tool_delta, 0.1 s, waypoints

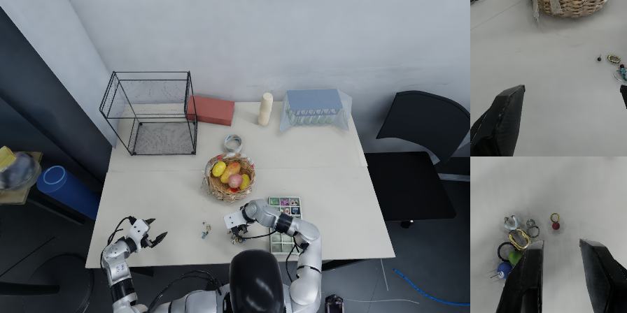R 13 1006 235, -46 87 -19, -37 1 93, 23. L -257 911 215, 58 50 64, 74 -1 -67, 63. Camera 1056, 1 88 48, 100 -1 0

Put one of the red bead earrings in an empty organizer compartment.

R498501520504500493491 L500501500500500500501
